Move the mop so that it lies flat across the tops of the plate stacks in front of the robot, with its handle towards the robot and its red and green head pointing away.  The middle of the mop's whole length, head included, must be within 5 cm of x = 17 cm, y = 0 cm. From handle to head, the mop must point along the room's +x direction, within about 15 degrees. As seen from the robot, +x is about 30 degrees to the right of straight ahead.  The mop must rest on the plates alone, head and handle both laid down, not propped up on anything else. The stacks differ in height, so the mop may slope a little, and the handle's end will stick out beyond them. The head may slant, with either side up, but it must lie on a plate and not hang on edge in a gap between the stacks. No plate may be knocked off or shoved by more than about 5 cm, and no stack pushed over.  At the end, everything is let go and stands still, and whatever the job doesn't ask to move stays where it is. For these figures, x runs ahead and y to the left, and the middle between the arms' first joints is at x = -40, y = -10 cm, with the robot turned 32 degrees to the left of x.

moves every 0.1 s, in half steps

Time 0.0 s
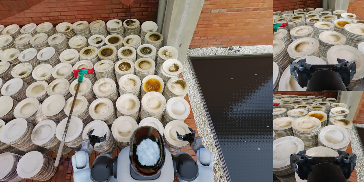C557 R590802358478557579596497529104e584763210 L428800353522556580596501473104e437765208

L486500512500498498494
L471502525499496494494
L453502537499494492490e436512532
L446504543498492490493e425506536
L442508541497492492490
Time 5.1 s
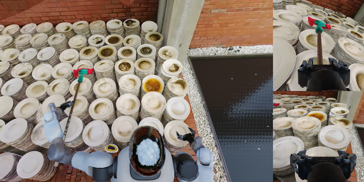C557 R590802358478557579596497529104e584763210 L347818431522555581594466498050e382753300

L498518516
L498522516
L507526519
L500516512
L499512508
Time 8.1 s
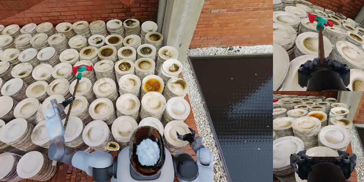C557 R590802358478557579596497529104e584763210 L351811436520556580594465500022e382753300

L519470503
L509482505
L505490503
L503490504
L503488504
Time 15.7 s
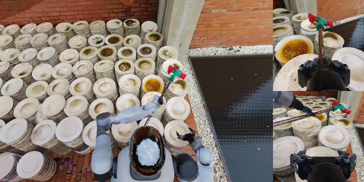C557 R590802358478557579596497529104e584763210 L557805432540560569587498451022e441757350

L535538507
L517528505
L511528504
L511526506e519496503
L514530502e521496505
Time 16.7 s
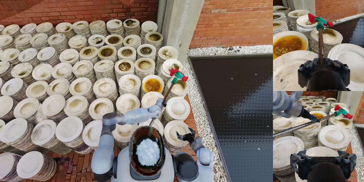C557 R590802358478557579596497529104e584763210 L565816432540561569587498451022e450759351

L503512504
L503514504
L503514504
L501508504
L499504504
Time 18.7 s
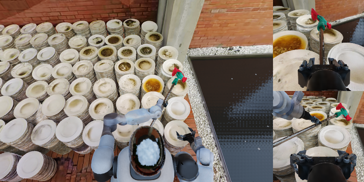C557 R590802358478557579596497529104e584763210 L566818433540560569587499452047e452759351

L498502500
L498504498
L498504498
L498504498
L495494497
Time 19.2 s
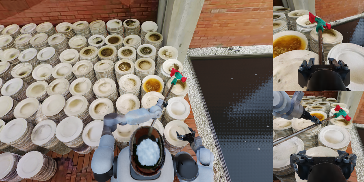C557 R590802358478557579596497529104e584763210 L566818433539560569588499452048e451759351

L495484493
L491456483500502500508
L490436471500502500508
L481420467502502500522
L478416459502502498518
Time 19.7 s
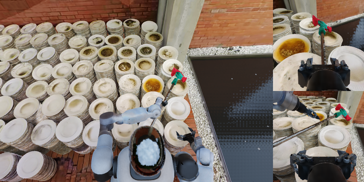C557 R590802358478557579596497529104e584763210 L560805428538561570588500453065e445756352

L469420456500502498527
L469422454500504498518
L472436462502504498527
L479452469502502498519e465468507
L491478479500502500512e481472509
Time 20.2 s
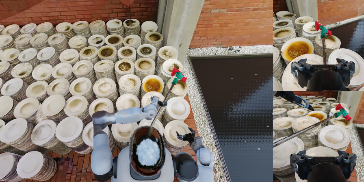C557 R590802358478557579596497529104e584763210 L552790421539560570588498452102e435752352

L500490490
L501502492
L501504494
L501502494
L501502494
L501502494
L501502494
L501502494
L501502496
hold
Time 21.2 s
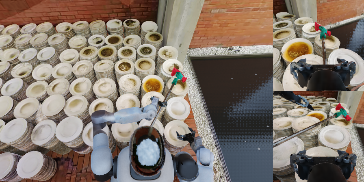C557 R590802358478557579596497529104e584763210 L552790420539560570587499451103e434750352

hold
hold
hold
hold
hold
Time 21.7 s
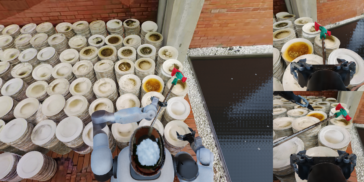C557 R590802358478557579596497529104e584763210 L552790420539560569587499451103e434750352

hold
hold
hold
hold
hold
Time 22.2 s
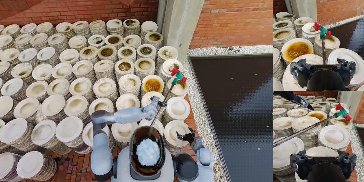C557 R590802358478557579596497529104e584763210 L552790420539560569587499451103e434750352

done
